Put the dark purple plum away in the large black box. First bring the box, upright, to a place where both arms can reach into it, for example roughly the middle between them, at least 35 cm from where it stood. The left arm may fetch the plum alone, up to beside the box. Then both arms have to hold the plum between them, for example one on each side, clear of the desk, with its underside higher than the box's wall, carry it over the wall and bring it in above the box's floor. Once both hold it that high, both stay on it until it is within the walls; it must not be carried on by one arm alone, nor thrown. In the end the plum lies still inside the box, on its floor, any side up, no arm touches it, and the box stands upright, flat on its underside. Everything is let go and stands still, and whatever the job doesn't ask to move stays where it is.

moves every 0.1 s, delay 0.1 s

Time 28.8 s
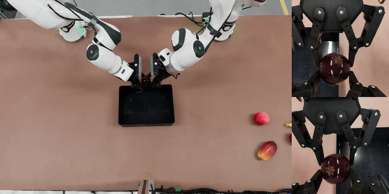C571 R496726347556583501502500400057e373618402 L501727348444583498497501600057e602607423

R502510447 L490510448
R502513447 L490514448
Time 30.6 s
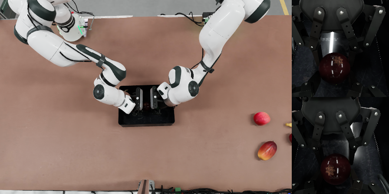C571 R497758322557582503502503400057e381648385 L502758323445584500497499600057e594633398

R498504494497499499490 L494505496499500503490
R498504494497499499490 L494505496499500503490
R498504495497499499490 L494505496499500503490
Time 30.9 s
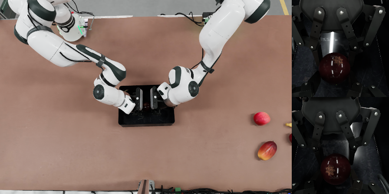C571 R497758321557582503501502400057e381648385 L502758322445583499497499600057e594634398

R499504496498498499490 L495505498
R500502498 L496503499
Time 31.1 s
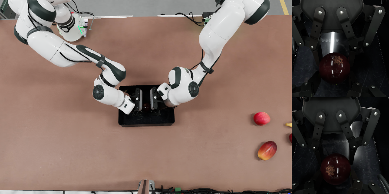C571 R496759320557582502502501400057e380648385 L501759321444583499497500600057e595635397

L497501500
R502500499 L497501501
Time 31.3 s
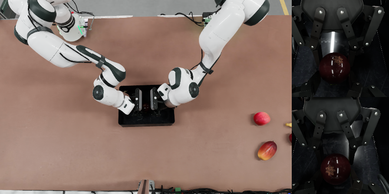C571 R496759320557582502502501400057e380649385 L501759321443582499497500600057e595635397

L498501501
R502499500 L498501501
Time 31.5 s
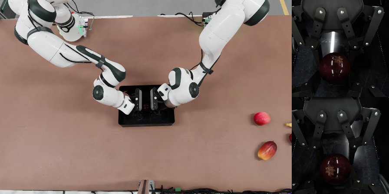C571 R496759320557582502502501400057e380649385 L501759321443582499497500600057e595635397

R500499500499500499532 L500501501500500500533
R498499500499500499532 L502501501500500500533
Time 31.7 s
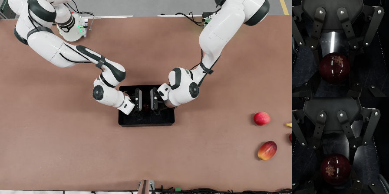C571 R496759320557582502502501400057e380649385 L501759321443582499497500600057e595635397

R498499500499500499532 L502501501500500500533
R498499501500500500526 L503502501500500500523
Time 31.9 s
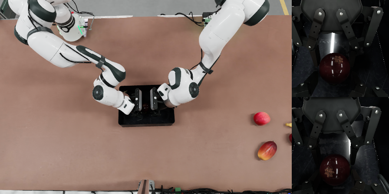C571 R495760319557582501503499400077e380649384 L500759322442581499497499600079e595635397

R501496504501500500513 L507503499499500499510
R503493504 L509504498
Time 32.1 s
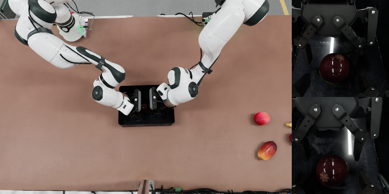C571 R494761319557582501503499400089e380650384 L499758322442581499497499600089e595635397

R501485504 L512498498
R498479504 L514492500
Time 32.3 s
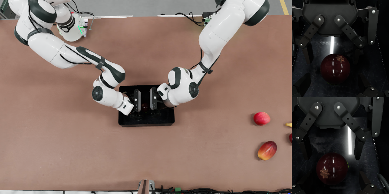C571 R494761319557582501503499400089e380650384 L500758321442581499497499600089e595635397

R491466504 L518478502
R484454504 L522465504
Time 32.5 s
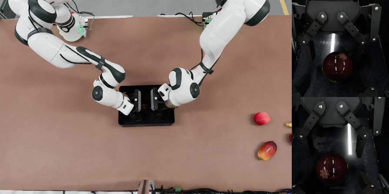C571 R495760318557582500503498400089e380649384 L501758320442581498496500600089e596635397

R474439506 L529447508
R465430510503500501500 L536434513
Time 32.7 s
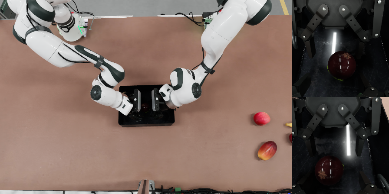C571 R494753316558581499503497400089e378646385 L503753317441581496496501600089e597632398

R459426514504500501500 L542427518502501498500
R457425518504500501500 L545426520503501497500
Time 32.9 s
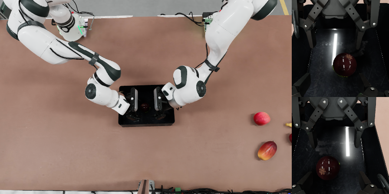C571 R489743315558581499503496400089e373640387 L506744316440580496497502600089e601626401

R460433520504500502500 L544434522503500496500
R464441522504500502500 L542443522503500496500
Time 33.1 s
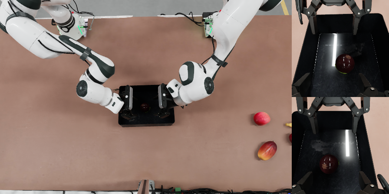C571 R484733314559581499502497400089e368633390 L511733317439579497498502600089e604620405

R472456522504499502500 L536459521503499495500
R479466521504499501500 L531470519503499495500
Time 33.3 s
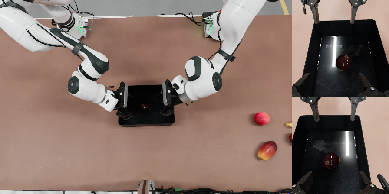C571 R480725315558581499502497400089e365628393 L514725318439579497498502600089e607615409

R486479520504499501500 L524484517503499495500
R492488518503500501500 L519493515503499495500
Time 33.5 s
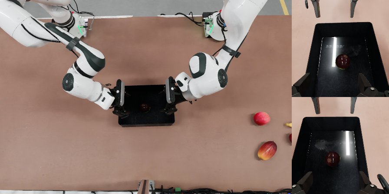C571 R478722315558582499503497400089e363626395 L516721318439579497498502600089e608612411

R495493517503500501500 L516498514503499495500
R496494517503500500500 L515500513503499495500
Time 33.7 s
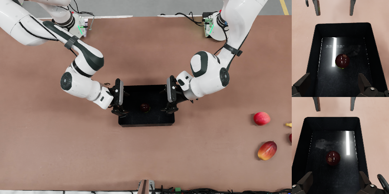C571 R477722316557582500503497400089e363625395 L517721319439579497498502600089e609612411

R496493516503500500500 L514499513503499495500
R496492514 L514498512503499495500
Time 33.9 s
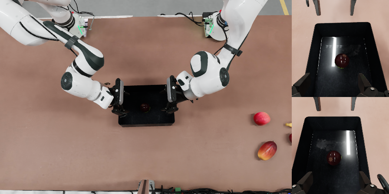C571 R477722316558582500503498400089e363625396 L517721319439579498498501600089e609612412

R495493512 L513497511502499495500
R495494509 L510496508501499496500
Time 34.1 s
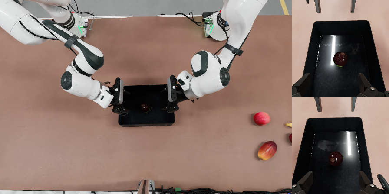C571 R477721318558581501503499400089e363624396 L519721321441581499498500600089e609611413

R496497506 L505497505
R498499502 L501499503
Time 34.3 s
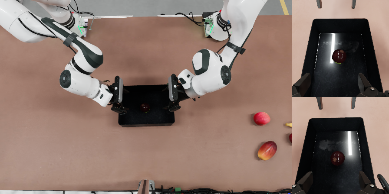C571 R476720320557582501503500400089e362622398 L521720322442582499497500600089e610610414

L498502501
R502501498 L498503499
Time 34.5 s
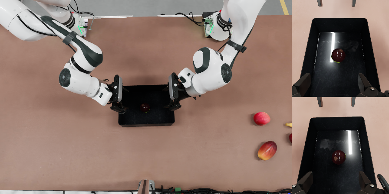C571 R476720320557582501503500400089e362622398 L521720323443582499497500600089e610609415

R502501498 L498503497
R502501498 L498502496
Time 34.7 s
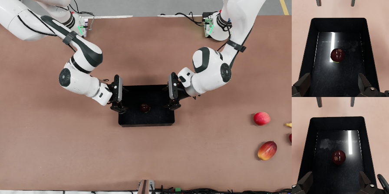C571 R476720320557582501503500400089e362622398 L521720323443582499497500600089e609609415

R502501498 L498502496
R502501498 L498502496
R502501498 L498502496
R502501498 L498502496
R502501498 L498502496
R502501498 L498502496
R502501498 L498502496
R502500497 L498501496
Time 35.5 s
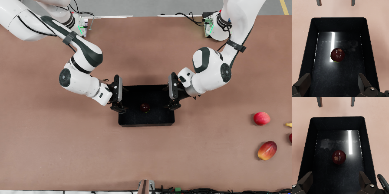C571 R476720320557582502503500400089e362622398 L521720323443582499497499600089e609609415

R502499497 L498500496
R502499498 L498500497
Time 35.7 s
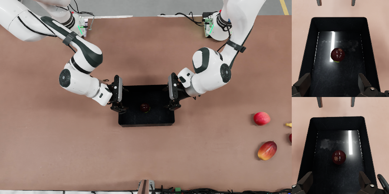C571 R476720320557582502503500400089e362622398 L521721322443582499497500600089e609609415

L498500498
hold
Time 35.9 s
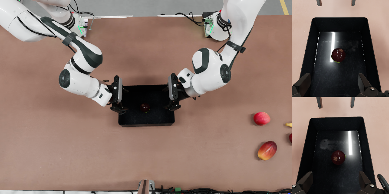C571 R476720319558582502503500400089e362623398 L520721322443582499497500600089e609610414

hold
hold
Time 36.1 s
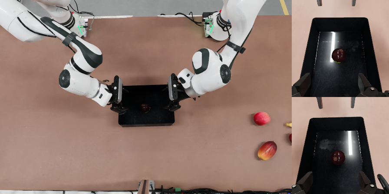C571 R476720319558582502503500400089e362623398 L520721322443582499497500600089e609610414

hold
hold
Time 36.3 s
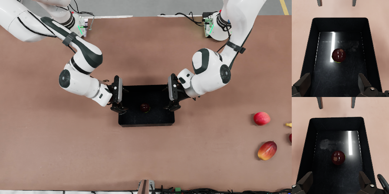C571 R476720319558582502503500400089e362623398 L520721322443582499497500600089e609610414

hold
hold
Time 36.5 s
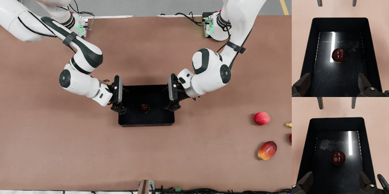C571 R476720320558582502503500400089e362623398 L520721322443582499497500600089e609610414

hold
hold
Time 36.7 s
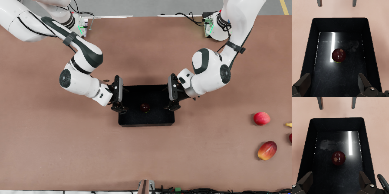C571 R477720320558582502503500400089e362623398 L520721322443582499497500600089e609610414

hold
hold
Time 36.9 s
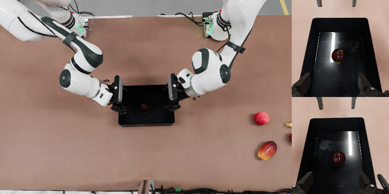C571 R477720320558582502503500400089e362623398 L520721322443582499497500600089e609610414

hold
hold
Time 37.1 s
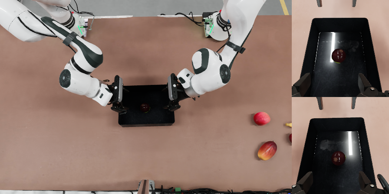C571 R477720320558582502503500400089e362623398 L520721322443582499497500600089e609610414

hold
hold
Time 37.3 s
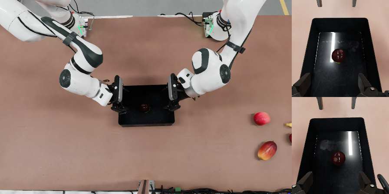C571 R477720320558582502503500400089e362623398 L520721322443582499497500600089e609610414

hold
hold
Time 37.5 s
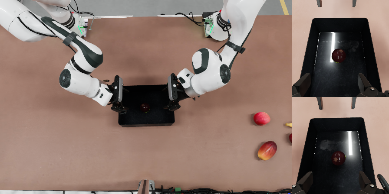C571 R477720320558582502503500400089e362623398 L520721322443582499497500600089e609610414

hold
hold
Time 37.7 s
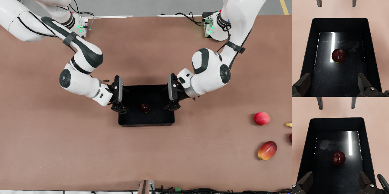C571 R477720320558582502503500400089e362623398 L520721322443582499497500600089e609610414

done
